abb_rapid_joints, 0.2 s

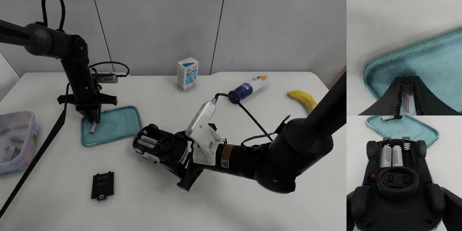R joints 39 113 -22 -17 -59 -8, 244 -25 68, 46 74 -49, 87 -48 8, 80. L joints -11 128 -89 -1 61 -9, 388 219 20, -14 0 -99, -4 -100 1, 12. Camera 3 -15 465, 66 -2 -75, -2 -100 1
T_ROB_R: MoveAbsJ [38.6,113.3,-21.7,-17.4,-58.7,-7.8], vmax, fine, tool0;
T_ROB_R: g_MoveTo 79.7;
T_ROB_L: MoveAbsJ [-11.0,128.0,-89.1,-0.9,61.3,-8.6], vmax, fine, tool0;
T_ROB_L: g_MoveTo 12.5;

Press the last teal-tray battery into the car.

T_ROB_R: g_MoveTo 38.5;
T_ROB_L: MoveAbsJ [-11.4,125.6,-89.6,-0.9,64.1,-7.4], vmax, fine, tool0;
T_ROB_L: g_MoveTo 0.0;
